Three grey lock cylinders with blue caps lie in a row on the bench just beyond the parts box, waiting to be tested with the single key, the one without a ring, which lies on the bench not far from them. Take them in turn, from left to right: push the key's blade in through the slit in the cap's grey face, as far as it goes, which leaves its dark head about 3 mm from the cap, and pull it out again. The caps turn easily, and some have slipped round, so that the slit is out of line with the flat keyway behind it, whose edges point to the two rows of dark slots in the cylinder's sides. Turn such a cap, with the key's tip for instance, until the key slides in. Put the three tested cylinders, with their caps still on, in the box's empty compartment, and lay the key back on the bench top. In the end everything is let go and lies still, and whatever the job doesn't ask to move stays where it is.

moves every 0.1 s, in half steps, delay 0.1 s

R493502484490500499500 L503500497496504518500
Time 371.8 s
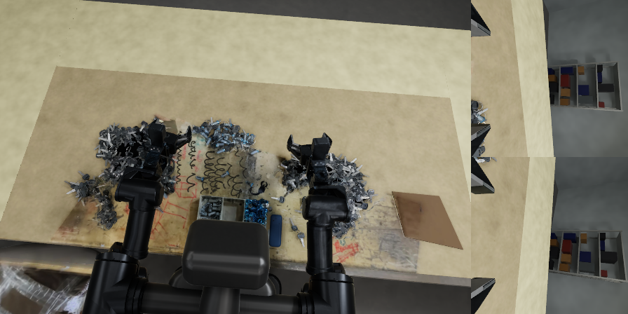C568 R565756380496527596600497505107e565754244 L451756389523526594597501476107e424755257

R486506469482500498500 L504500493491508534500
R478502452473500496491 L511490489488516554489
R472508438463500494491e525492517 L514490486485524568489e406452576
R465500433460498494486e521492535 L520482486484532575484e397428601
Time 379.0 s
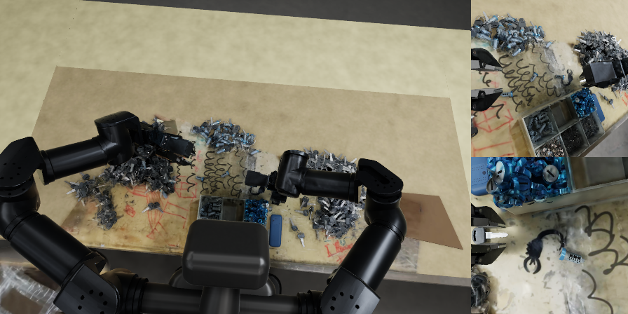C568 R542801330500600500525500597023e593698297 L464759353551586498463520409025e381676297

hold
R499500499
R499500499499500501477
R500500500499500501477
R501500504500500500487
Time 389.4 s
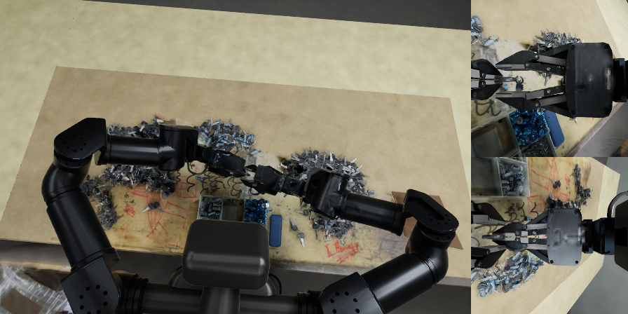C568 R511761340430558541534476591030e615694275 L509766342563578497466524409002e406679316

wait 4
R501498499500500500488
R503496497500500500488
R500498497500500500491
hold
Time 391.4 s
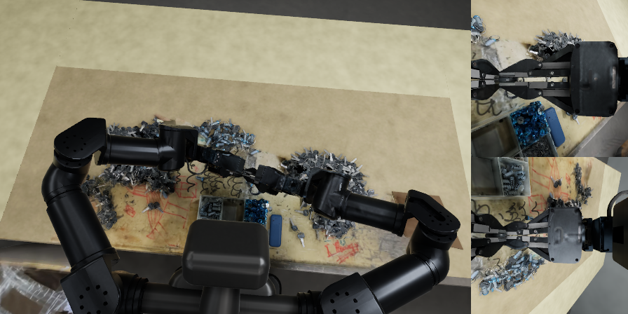C568 R512761340430558542534476591006e616694274 L508766343563578497466524409004e406679316

L500500500500500500522
L501500499500500500506
hold
hold
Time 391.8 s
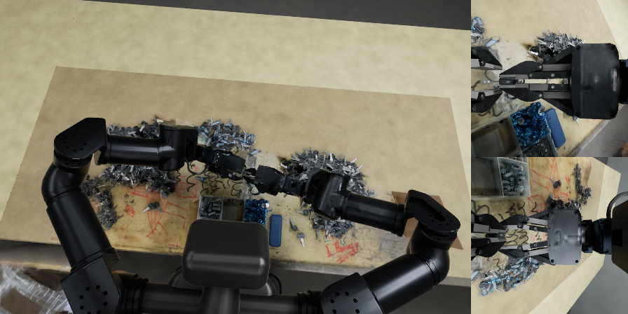C568 R512761340430558541534476591006e616693274 L508766343563578497466524409028e406679316

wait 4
R509492494 L491506503
R516486490 L483514508
R533474485 L469526517
R541468479 L459534521500500503500
R535476488 L440536517498498518500
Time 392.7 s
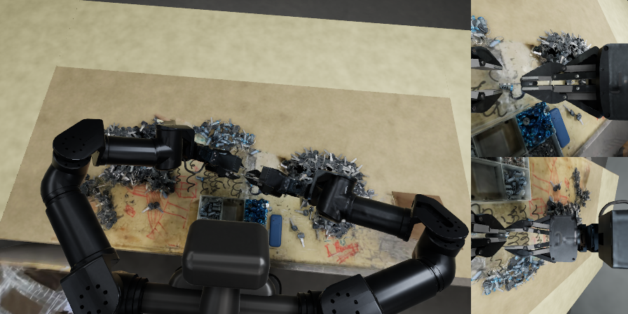C568 R516757337430558541533477591006e618692270 L505769345563578497466524409028e405680315

R521488496 L429536511500496531500
R511492497 L425530509501496538500
R510492496 L426528505500496542500
R507494499 L424526505500496542500
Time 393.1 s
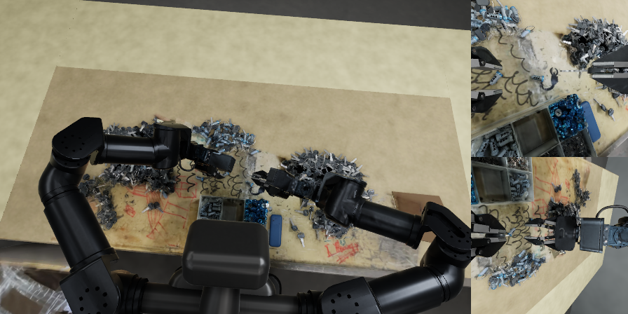C568 R519755336430558541534476591006e621690265 L491776347544590498464516408028e406677315

R503496500 L425526504501498541500
L422528504501496544500
L422528504501496544500
L442538504501498533500
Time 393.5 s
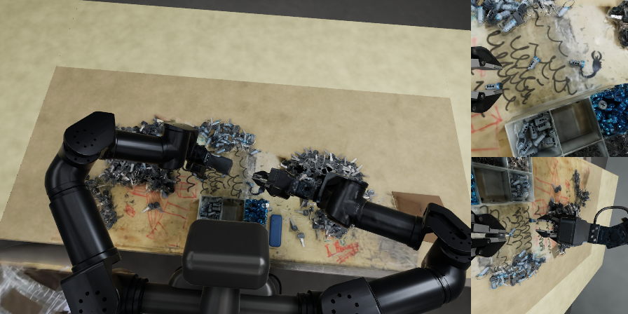C568 R520755335430558541534476591006e621689264 L475782348514599499464505407028e412672318

L456548504501498524500
L475550500500498514500
L490546499
L497528500
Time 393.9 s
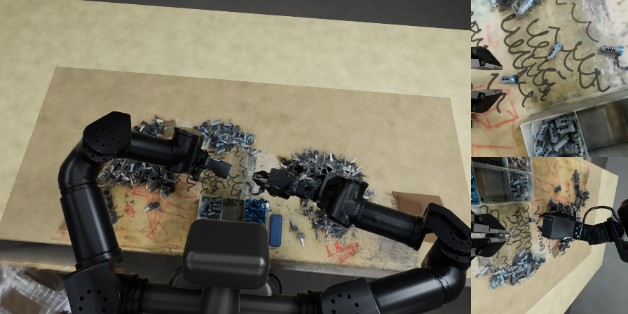C568 R520754335430558541534476591006e621689264 L468789349500600500465500406028e418674320

L497512497
hold
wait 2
L500516503
L499530504
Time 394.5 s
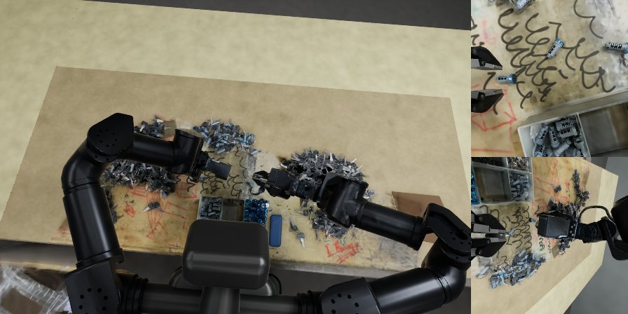C568 R520754335430558541534476591006e621689264 L468792349500600500465500406028e419677320

L497536500
L497534497
L500526497
L499518499
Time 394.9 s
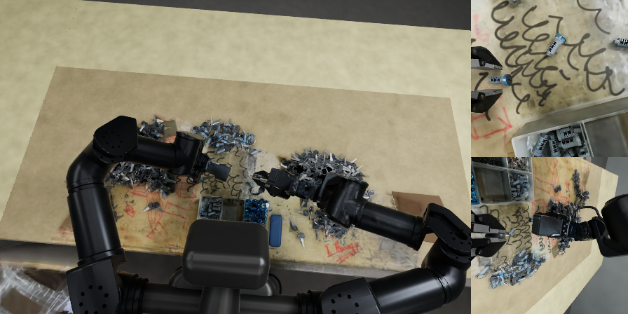C568 R520754335430558541534476591006e621689264 L467798349500600500465500406028e420681321

L500510500500502500496
L500508500
L500504500500500500473
L500502500500500500474
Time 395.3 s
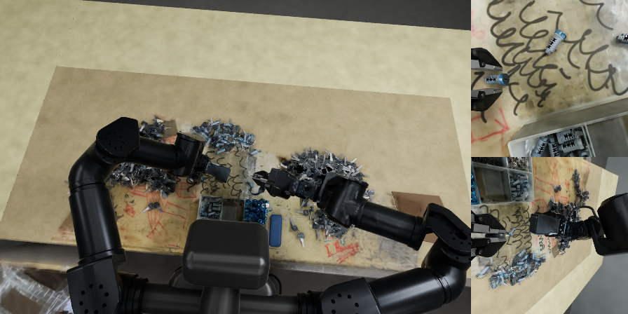C568 R520754335430558541534476591006e621689264 L467800349500600500464500407020e421682321

L500502500500500500485
L500502500500500500489
L500502500500500500489
L500502500500500500489
L500476500
L501450499
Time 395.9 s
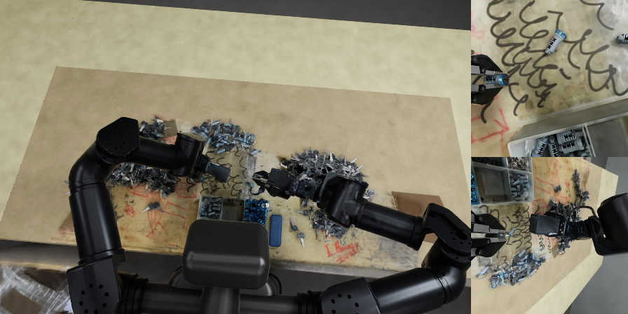C568 R520754335430558541534476591006e621689264 L467800349500600500464500407012e420681321

L524426502500500486490
L549418505503502475490
L571428503503502463490
L585440501503504458490
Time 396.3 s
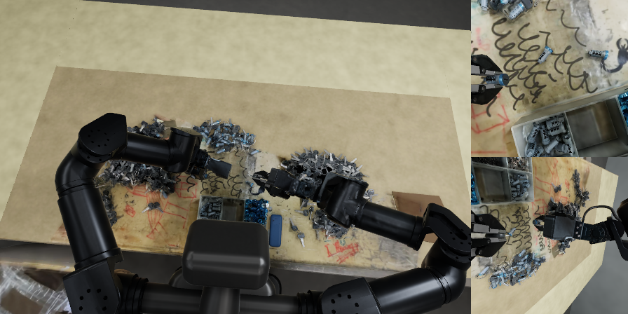C568 R520754335430558541534476591006e621689264 L474787348511599500463505407012e415675319

L588448498503504455490
L589450496503504455490
R491508506496504504495 L576458495502504462490
R483516511491508506495 L564464496502502467490
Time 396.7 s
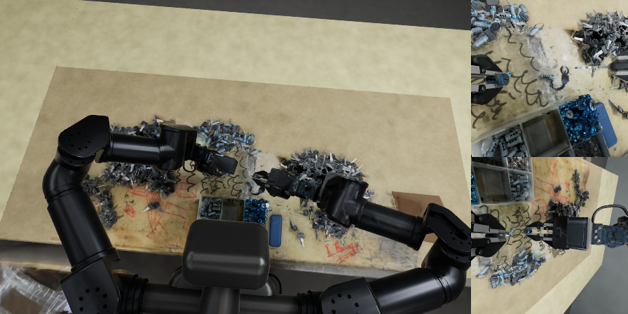C568 R520754336430558542535477591006e621690265 L492777348541591502464518409012e408676316

R474520511487508507495 L548470495500502477490
R473520510487508507495 L535474490501500487490
R483514506493504504495 L520484494
R492508500 L507494496
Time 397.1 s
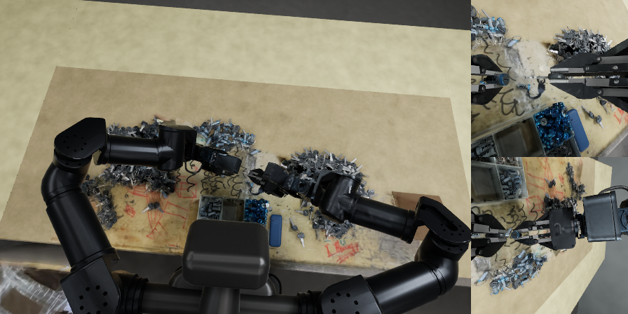C568 R516757338430558542541484590006e619691269 L501771347554584502466524409012e406678316

hold
hold
R496500499
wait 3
R496506501
R494510506
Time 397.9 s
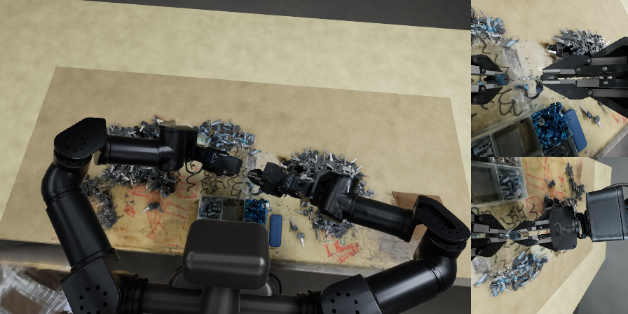C568 R516758338430558542541485590006e618692270 L501771347554584503466524409012e406678316

R496508504
R494508503499502501495
R491510506
R493508501
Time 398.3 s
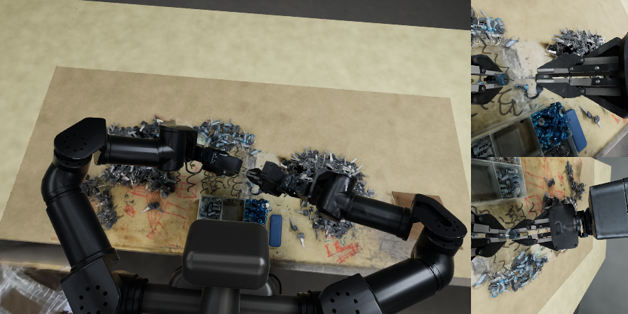C568 R515759339430558542542486590006e617693271 L501771347554584503466524409012e406678316

R491506503
R490508504
R493506504
R494506503
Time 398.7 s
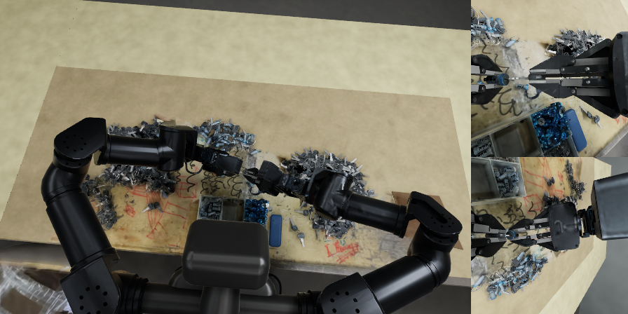C568 R513761340430558542542486590006e616694273 L501771347554584503466524409012e406678316

R493508504
R489510506504496499495
R489510506507494496495
R493510504504496496495
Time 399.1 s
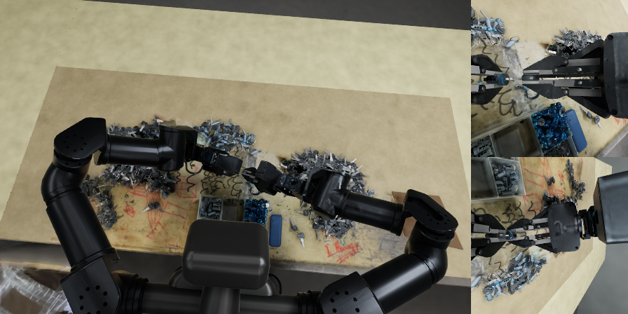C568 R511762341429557542540484590006e615695275 L501771347554584503466525409012e406678316

R493508504511490492495
R493508504521482487495
R494506503486512508495
R496506501446546531495
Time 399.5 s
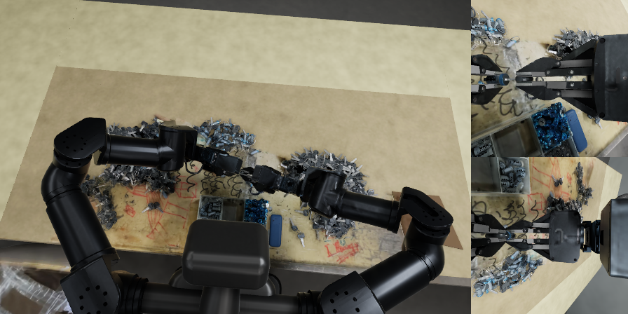C568 R510763342429557542536478591006e614695277 L501771347554584503466524409012e406678316

R497506503489510506495
R499506504544464473495e499508499
R497506503517486489495e497512497
R496506501473522515495
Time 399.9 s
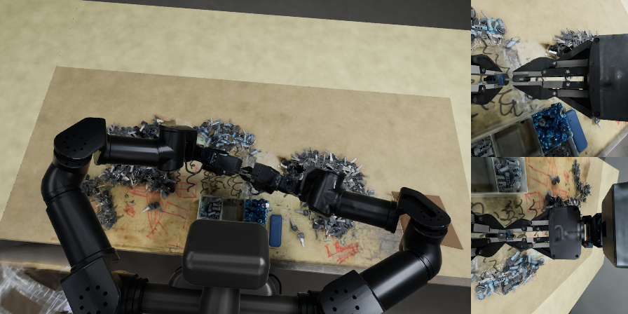C568 R509764343430558542537479591006e613697277 L501771347554584503466524409012e406678316

R493508504482514510495
R491510506506496497495
R490510507510492493495
R491512506507494496495
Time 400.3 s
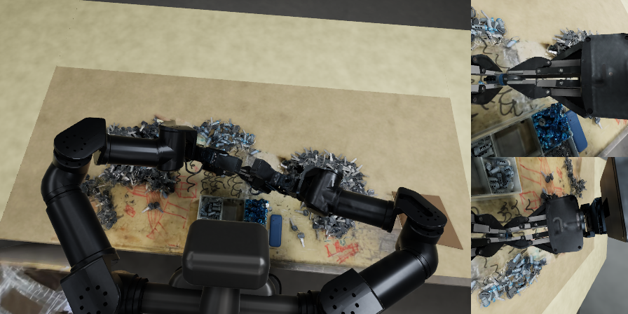C568 R507765343430557542542486590006e612699278 L501771347554584503466524409012e406678316

R490510507499502501495
R490512507489510506495
R493508504491506503495 L506496497
R500500500500500500495 L510494496
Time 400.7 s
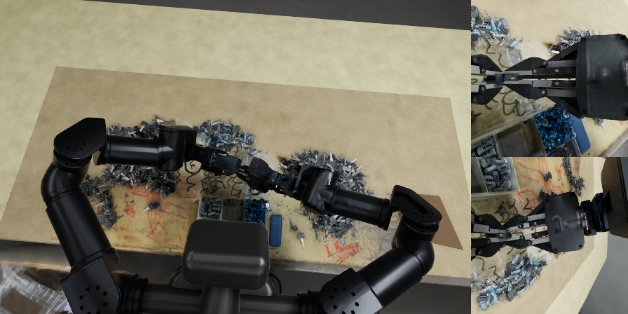C568 R506766344430557542544489589006e611700279 L500772348553585503467524409012e406678316

R500500500500500500495 L511492494
L511492494
L511492494
L511492494
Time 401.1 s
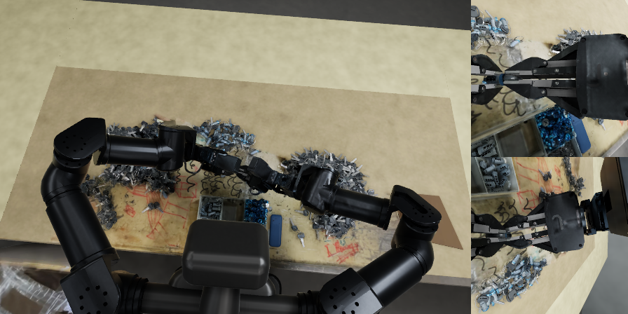C568 R506766344430558542544489589006e611700279 L500772348553585503467524409012e406678316

R513494493503498497495 L511492494
R524486485506496494495 L511492494
R528480483 L509494497
R527480485
R530478485 L494504506
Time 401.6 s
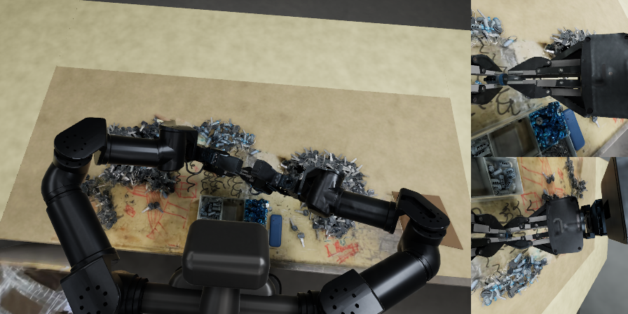C568 R509764342430558542542486590006e614698276 L502770346554584502466524409012e406678316

R533476482 L494504506
R540468478 L490510496499496507490
R545462472 L486518486496494513490
R564448468 L495518458491490523490
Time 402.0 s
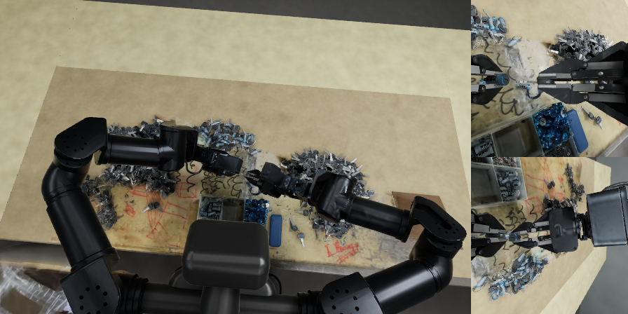C568 R515758337430558541541486590006e618694268 L500772346551586503467522408012e408678316

R577438461 L500518441490484532490
R588428458 L510512428491486537490
R592426457 L509512427493484538490
R592428460 L510512425494482537490
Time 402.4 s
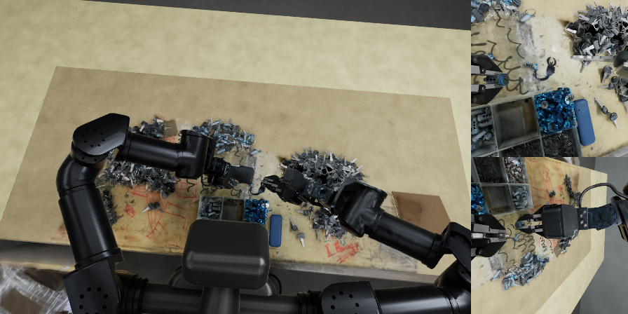C568 R530746328429558540540487591006e625686249 L499776334529596501476509403012e419676320

R587430462 L510514425494482537490
R572440468 L509526435496486532490
R561448474 L509536443497488525490
R535472488 L503544460497492514490e541552499
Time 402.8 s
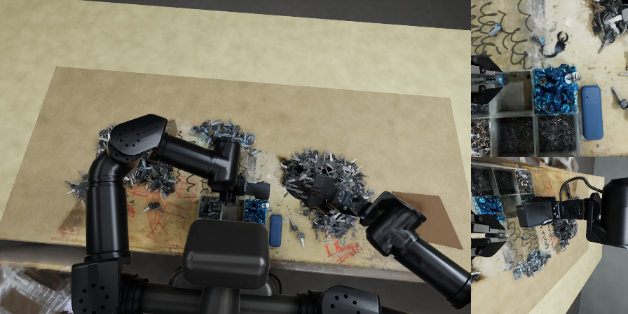C568 R545734320430558540541487590006e626680228 L500780321504600501488501401012e437679323

R516488499e497484486 L502546476e514552497
Re500488500 L500546486
R503504497 L500546492
R503504500 L504544496
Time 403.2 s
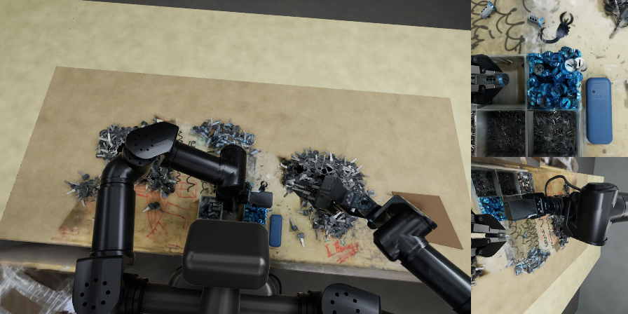C568 R547731319430558542541486590006e625677223 L500789317500600500490500401012e442688322

L507544496
L513538499
L514534497e514540492
L514524497e507538493
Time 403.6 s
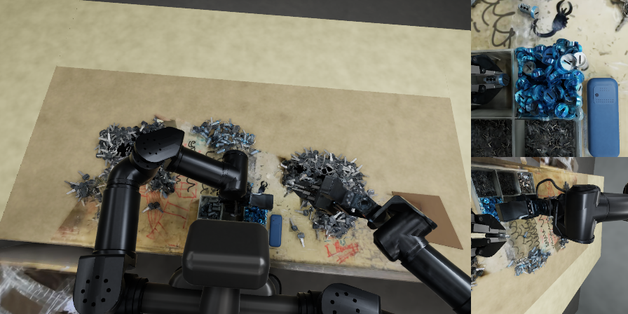C568 R548731319430558542542486590006e625677223 L502796318500600500490501401012e444693321

L511516492
L507506496
hold
hold
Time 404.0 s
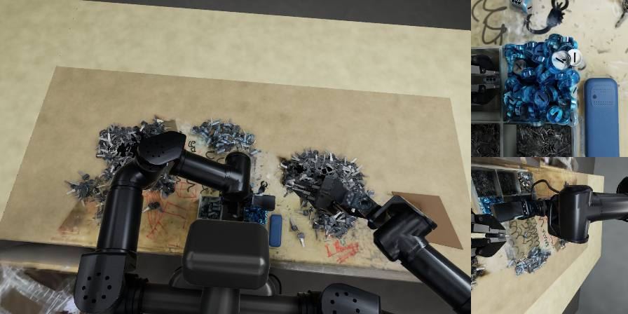C568 R548732319430558542542486590006e625677223 L503799317500600500490500400012e445697321

hold
L500500497500500500514
L499500499500500500508
L499500499500500500506
hold
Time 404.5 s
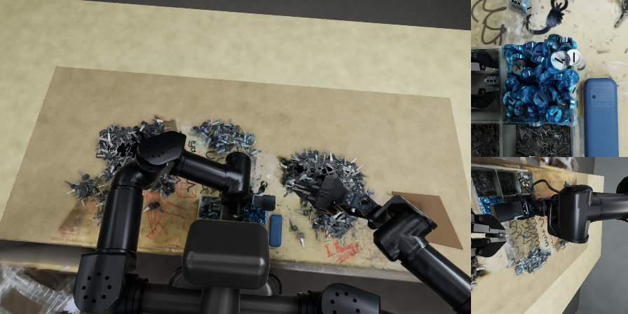C568 R548732319430558542542486590006e625677223 L504799317500600500490500401019e445697321

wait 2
L499478499
L500456500
L498430518501494499500
L493416530501488499500
